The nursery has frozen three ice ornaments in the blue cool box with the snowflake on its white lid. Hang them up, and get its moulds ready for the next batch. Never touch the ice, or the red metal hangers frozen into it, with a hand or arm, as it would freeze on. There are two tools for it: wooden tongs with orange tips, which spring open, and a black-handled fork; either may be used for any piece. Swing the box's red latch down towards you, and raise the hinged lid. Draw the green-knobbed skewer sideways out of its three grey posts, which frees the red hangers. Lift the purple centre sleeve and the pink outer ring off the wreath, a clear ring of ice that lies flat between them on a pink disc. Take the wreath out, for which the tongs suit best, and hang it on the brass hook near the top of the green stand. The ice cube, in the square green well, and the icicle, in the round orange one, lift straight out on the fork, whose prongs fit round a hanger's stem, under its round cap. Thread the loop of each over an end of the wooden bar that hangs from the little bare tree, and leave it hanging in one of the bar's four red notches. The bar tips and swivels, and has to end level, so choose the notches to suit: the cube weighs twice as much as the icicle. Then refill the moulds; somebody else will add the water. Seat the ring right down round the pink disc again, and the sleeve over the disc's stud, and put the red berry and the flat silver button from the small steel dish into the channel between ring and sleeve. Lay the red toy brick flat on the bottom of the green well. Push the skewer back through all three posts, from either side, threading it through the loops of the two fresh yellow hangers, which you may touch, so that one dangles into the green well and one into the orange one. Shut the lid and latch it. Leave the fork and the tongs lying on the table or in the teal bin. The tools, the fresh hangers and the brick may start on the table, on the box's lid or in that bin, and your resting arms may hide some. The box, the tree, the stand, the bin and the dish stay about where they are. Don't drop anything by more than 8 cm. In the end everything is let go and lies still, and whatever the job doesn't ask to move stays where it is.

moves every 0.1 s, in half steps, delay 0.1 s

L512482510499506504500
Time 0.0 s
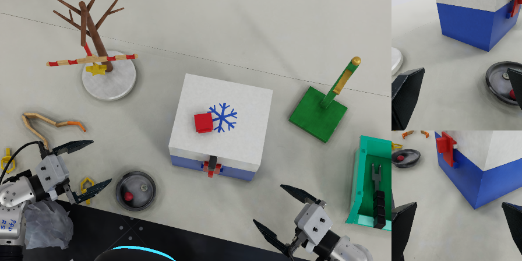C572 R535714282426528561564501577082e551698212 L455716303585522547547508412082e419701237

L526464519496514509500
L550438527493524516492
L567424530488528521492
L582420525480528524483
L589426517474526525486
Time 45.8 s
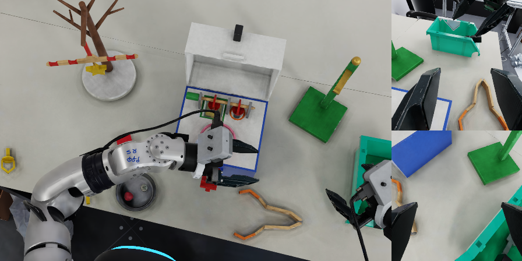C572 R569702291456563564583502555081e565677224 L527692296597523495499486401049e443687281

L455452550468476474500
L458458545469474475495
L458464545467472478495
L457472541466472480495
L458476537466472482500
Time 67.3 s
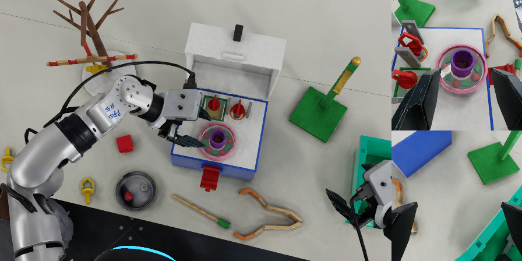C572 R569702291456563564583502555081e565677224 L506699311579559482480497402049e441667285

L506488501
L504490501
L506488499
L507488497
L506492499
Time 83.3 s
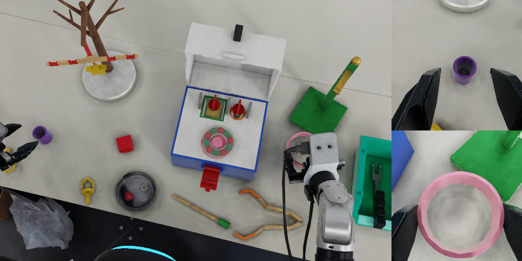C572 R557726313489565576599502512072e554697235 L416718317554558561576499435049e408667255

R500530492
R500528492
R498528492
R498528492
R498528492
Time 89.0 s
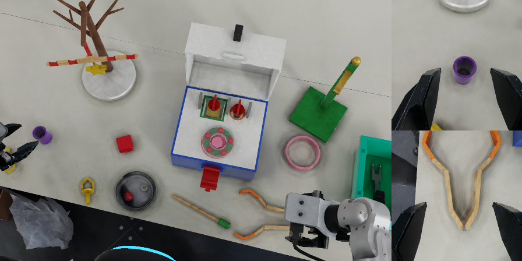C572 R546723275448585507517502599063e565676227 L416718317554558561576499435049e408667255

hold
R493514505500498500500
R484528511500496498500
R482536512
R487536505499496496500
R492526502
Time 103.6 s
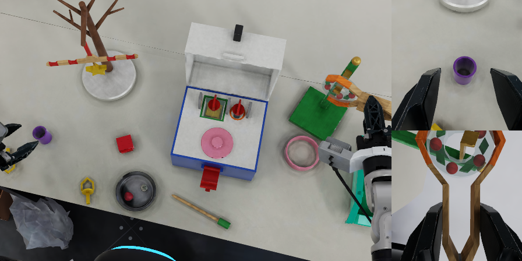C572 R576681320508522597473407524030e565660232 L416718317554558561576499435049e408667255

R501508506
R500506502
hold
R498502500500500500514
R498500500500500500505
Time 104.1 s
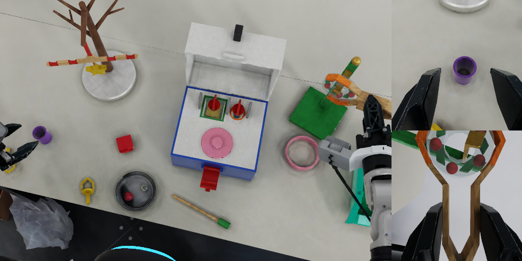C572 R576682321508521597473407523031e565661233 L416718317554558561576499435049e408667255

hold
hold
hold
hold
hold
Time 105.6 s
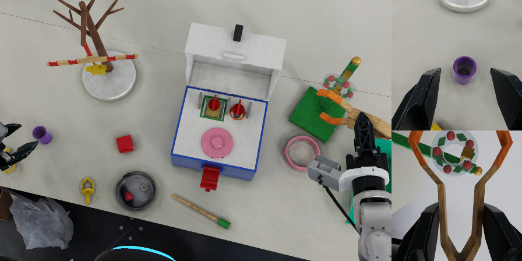C572 R570681311509522597473407524037e563654225 L416718317554558561576499435049e408667255

R471538455483520536500
R479542457481524538500
R485544462479524541500
R488544468481524540500
R490542471481524540500
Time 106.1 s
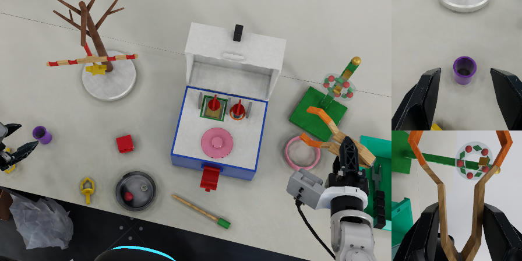C572 R564687301517537591506407537037e561648220 L416718317554558561576499435049e408667255

R491544473483526540500
R493542475483526540500
R492542477483526540500
R492540477485524540500
R490540478485524540500
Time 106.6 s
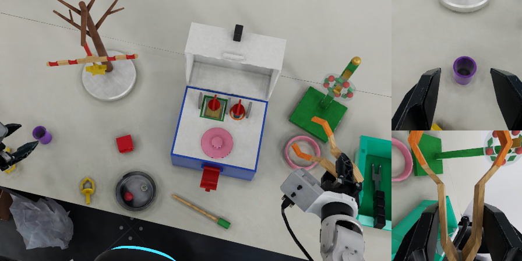C572 R562694297521551583536417542037e561648220 L416718317554558561576499435049e408667255

R490540478485524540500
R490542478485524540500
R491544475485524540500
R495546474485524540500
R495546473486524541500
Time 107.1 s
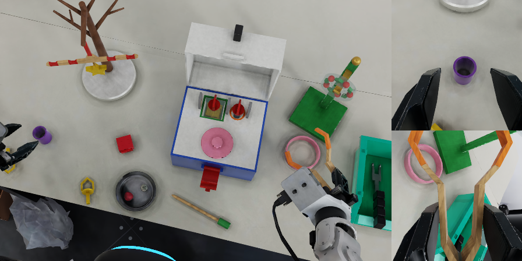C572 R560701292519565574565435540037e561649221 L416718317554558561576499435049e408667255

R495548473486524541500
R496552468483526540500
R500552467483526540500
R500554467483526540500
R502554467483526540500
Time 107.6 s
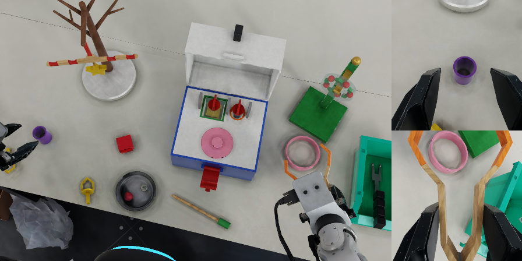C572 R560711286510577563588464530037e561649221 L416718317554558561576499435049e408667255

R503556465483526540500
R507558464483526540500
R512558465483526538500
R512556467484526536500
R510540476488518523500
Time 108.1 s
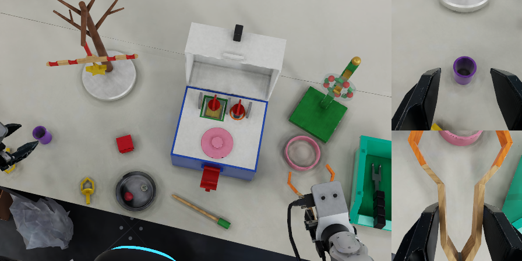C572 R561721280499584554598490517037e562651222 L416718317554558561576499435049e408667255

R507536482492512514500
R503538485494508509500
R501540485494506509500
R504534487495506507500
R504524487497504505500
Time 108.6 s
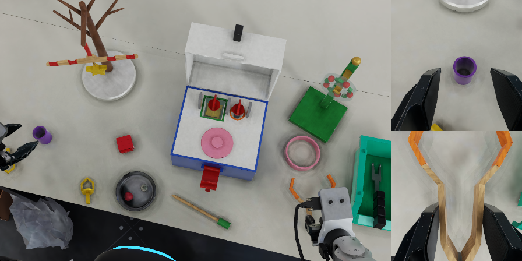C572 R562727278495586551600500510037e563655224 L416718317554558561576499435049e408667255

R502524487
R500524490
R500526490
R502526489
R502522489
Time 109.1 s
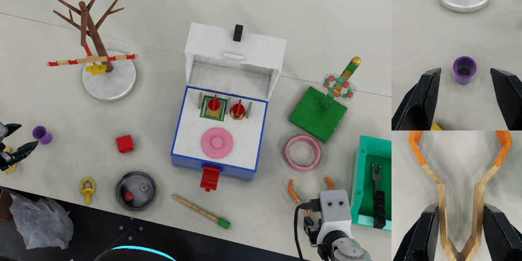C572 R562731277493586551600502509037e564657225 L416718317554558561576499435049e408667255

R502516489
R502512489
R502512489496502501525
R500512490496502501525
R500512488496500501513
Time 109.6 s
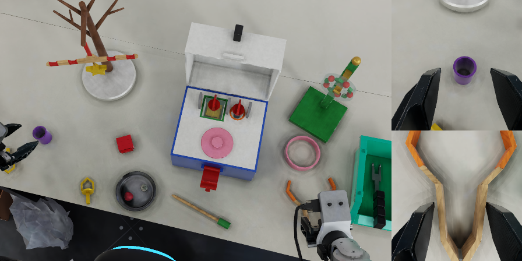C572 R562732277494586551600502509054e564658225 L416718317554558561576499435049e408667255

R500508492
R499504496
hold
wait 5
R501478494
R500454492
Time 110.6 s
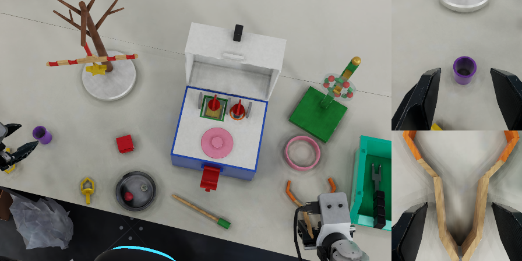C572 R562733276494586550600502508061e564657225 L416718317554558561576499435049e408667255

R499430494
R492418502504500499500
R497406517507502497494
R501398535513502493494
R526418542516504497487
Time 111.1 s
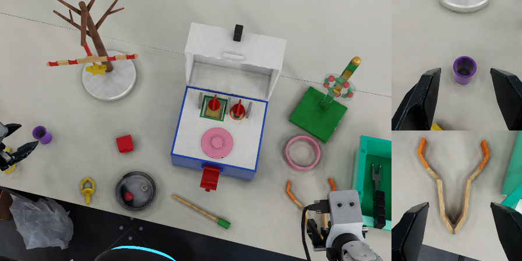C572 R564717276498586552600498508058e560648219 L416718317554558561576499435049e408667255

R548442540518504501489
R569456540521504502495
R549466531518502501500
R559476519520506500490
R569482511523508504490
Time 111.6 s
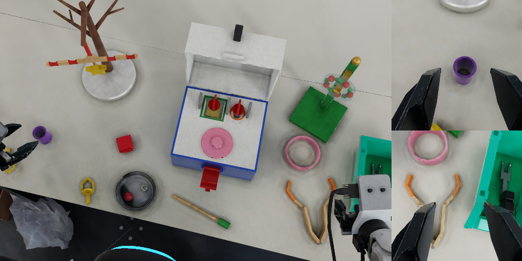C572 R573707283498579561600499505044e560647219 L416718317554558561576499435049e408667255

R587482510527510503495
R587498497531516502500
R581510486535520499500
R560508486529518501500
R543512492524516497500
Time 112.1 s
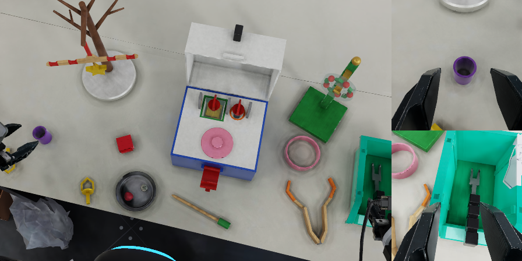C572 R587709282502567575600502496037e562651221 L416718317554558561576499435049e408667255

R529518492520516496500
R523524492517516495500
R521516494515516495500
R518510497513512495500
R514508497509510496500
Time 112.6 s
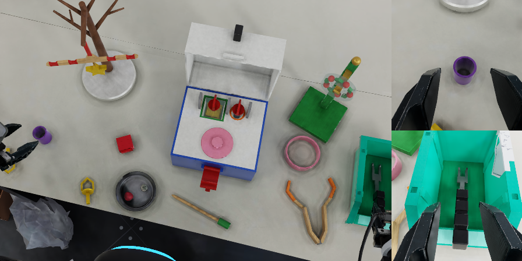C572 R591714280509557582599502487037e564656223 L416718317554558561576499435049e408667255

R513508495507508497500
R513508495507508495500
R513508495507508495500
R513508495505508495500
R512500500506506497500
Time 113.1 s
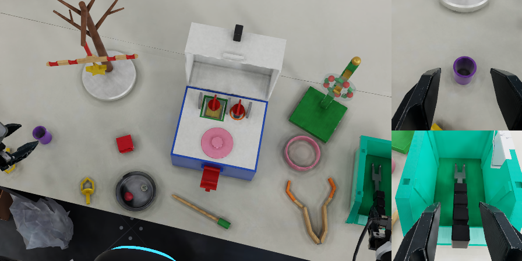C572 R591718279513554583599502483037e565660223 L416718317554558561576499435049e408667255

R511492504506504497500
R511490504506504497500
R509490506504504497500
R511492502
R508492500
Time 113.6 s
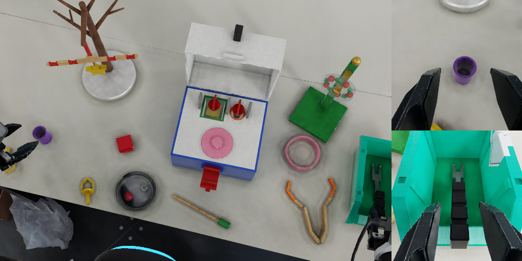C572 R592719280515552584598501482037e565661223 L416718317554558561576499435049e408667255

R508492500
R506494501
R504496501
R502496502
hold
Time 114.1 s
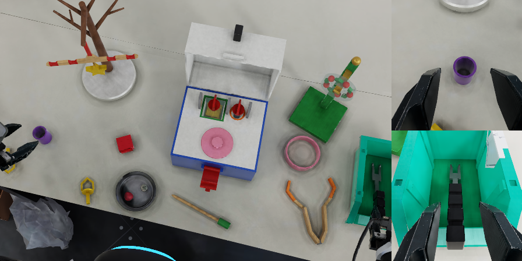C572 R593718280516552584598501481037e565661223 L416718317554558561576499435049e408667255

hold
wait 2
R499510515
R499518525
R497518525500500498500
R498518519
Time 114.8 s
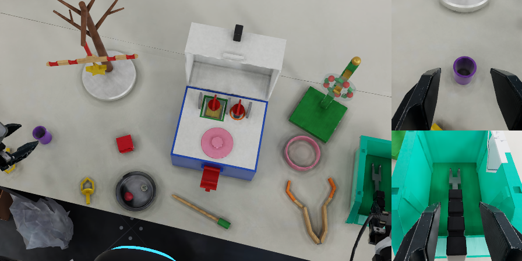C572 R593719282517551584598501480037e565662224 L416718317554558561576499435049e408667255

R499516518
R501516516
R500512510
R500510510
R498512513
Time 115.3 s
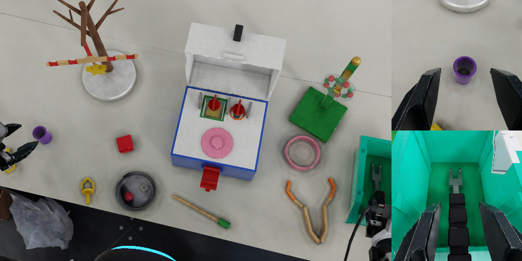C572 R593723285518552584598500479037e565666226 L416718317554558561576499435049e408667255

R499514515
R500512512e499522494
R500508508e500516492
R500498510
R497490515504498497463
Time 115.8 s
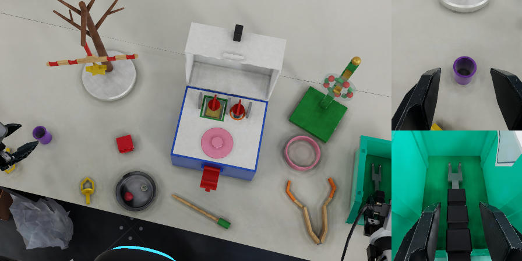C572 R594726287518552583598500479037e565669226 L416718317554558561576499435049e408667255

R497498505500498500463
R494500503500498500479
R494500503500498500485
R496500503500498500485
R496500503500500500485
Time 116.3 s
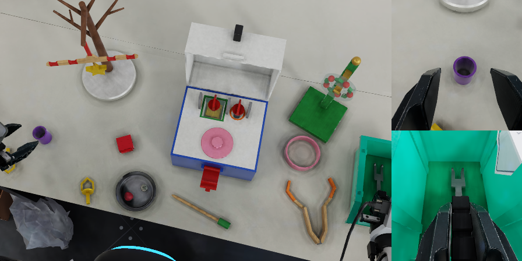C572 R594725287518552584598499479016e565669226 L416718317554558561576499435049e408667255

hold
hold
hold
hold
R500476500
R500454500
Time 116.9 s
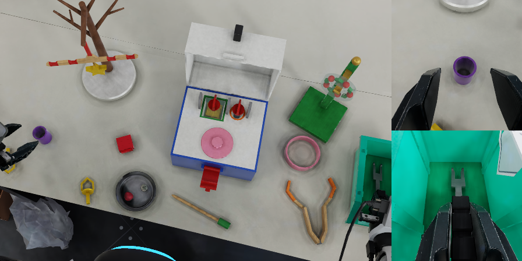C572 R593725288518552583598499479016e565668226 L416718317554558561576499435049e408667255

R494428489505500495490
R488418478513502491490
R466408472523500483490
R448406473530498476490
R431426491528492478490
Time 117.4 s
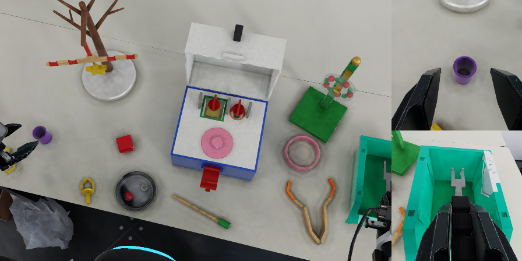C572 R591707283522544587597491479016e563655222 L416718317554558561576499435049e408667255

R423448511525486483490
R422464519520482486490
R421474515514480489490
R419480514511480494490
R415484512510478498490
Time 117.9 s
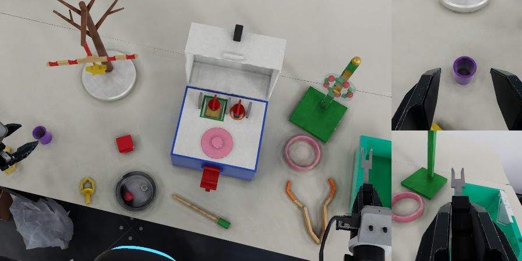C572 R575697286517527595598482488016e562650221 L416718317554558561576499435049e408667255

R440490507506484499490
R438494504503488504490
R429496503501490506490
R413498503500486508490
R435500502501490506490
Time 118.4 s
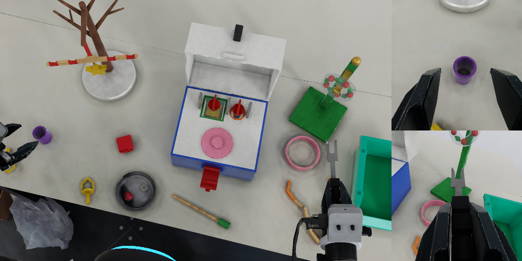C572 R560695288506524597598482498016e561650221 L416718317554558561576499435049e408667255

R436504504499494506490
R428506508500496508490
R412508509498494511490
R436506506498494509490
R436508508497496507490
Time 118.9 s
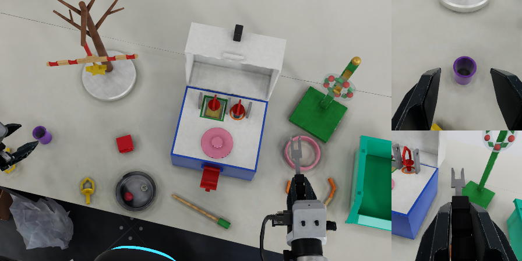C572 R545696290501524597599487502016e563654222 L416718317554558561576499435049e408667255

R429512514497500507490
R412514519496498511490
R439508512497498505490
R443512513497500505490e499578525
R436516518497502507490e489596539
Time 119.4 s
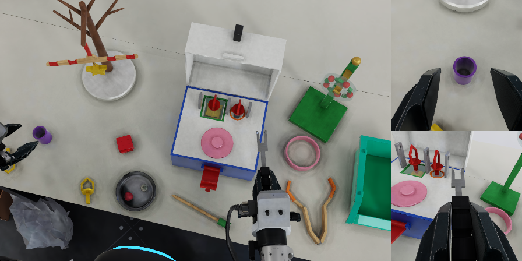C572 R531699294501526597600492502016e565670228 L416718317554558561576499435049e408667255

R429512522498500509490
R443510521498502502490
R452514517496504503490
R454516513494502503490
R461514512
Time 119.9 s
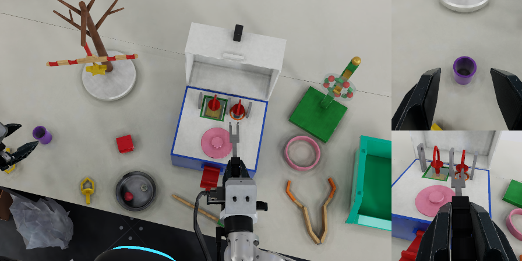C572 R518702299500527596600497500016e561685237 L416718317554558561576499435049e408667255

R469510508
R473506505499500504490
R474502503
R474500503
R476500505
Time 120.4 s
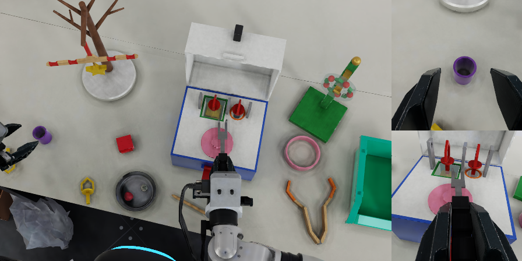C572 R513704301502529596600497499016e556691242 L416718317554558561576499435049e408667255

R476498505
R476498503501498504490e479524506
R480496500e482522501
R486492501
R492488502
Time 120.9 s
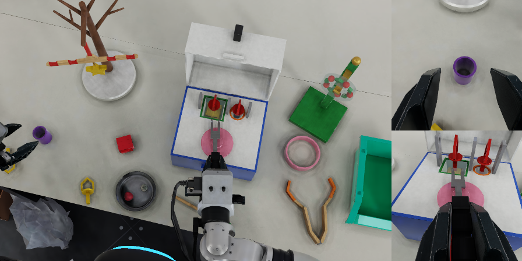C572 R510706302502531595600498499016e553694244 L416718317554558561576499435049e408667255

R489490498503498506490
R489490498503498506490
R489490498503498506490
R491490498
R495494497
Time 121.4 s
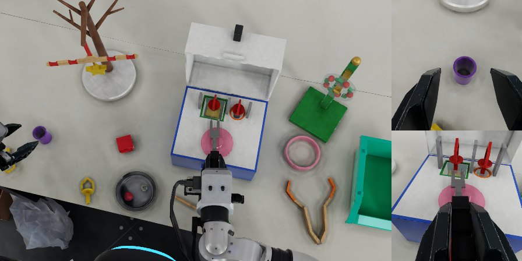C572 R510705303502530595600499499016e552695244 L416718317554558561576499435049e408667255

R498496498
hold
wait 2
R497506507502502500490
R496510513502506500490
R499514515502508498490
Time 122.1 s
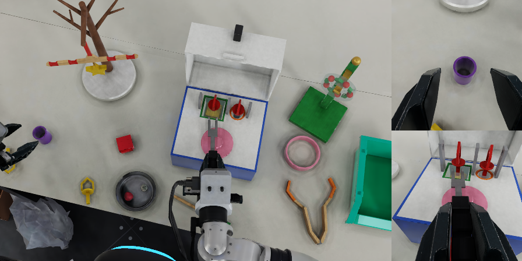C572 R509704303502528596600500498016e552696244 L416718317554558561576499435049e408667255

R500514510501506496490
R500510512
R501510514e487514496
R499510516e487516494
R502506512502502498490
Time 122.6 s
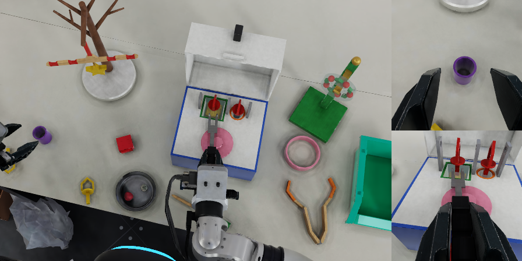C572 R508707305505528596600500495016e549698245 L416718317554558561576499435049e408667255

R503502507
hold
hold
hold
R501502514498502498490
R501502524
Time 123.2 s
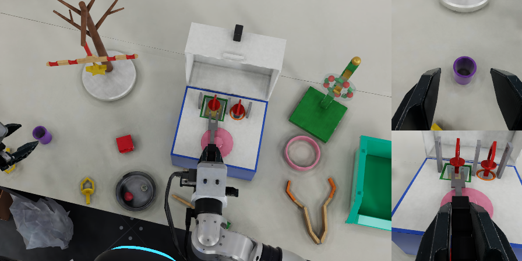C572 R509707307506527596600499494016e548700245 L416718317554558561576499435049e408667255

R500502533
R502502532498502500490
R500500522
R502496520
R501492518
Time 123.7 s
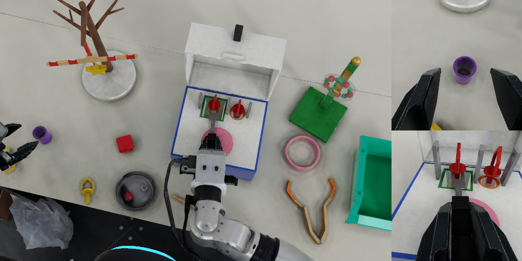C572 R509708313508528596600499492016e546699248 L416718317554558561576499435049e408667255

R501492516
R502482510e493502505
R501472504e495500507
R500476502
R500486500
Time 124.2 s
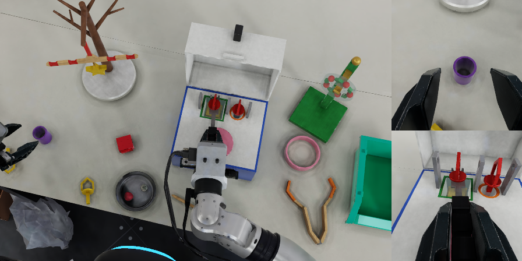C572 R509705314508529595600498493016e545699249 L416718317554558561576499435049e408667255

R498488502
R498490502
R499490504
R498490502
R498492502
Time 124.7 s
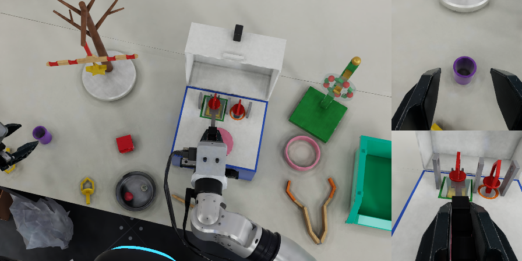C572 R509705314507529595600498493016e545699249 L416718317554558561576499435049e408667255

R500496500
hold
hold
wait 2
R502480500500498500490
R502460500500494500490
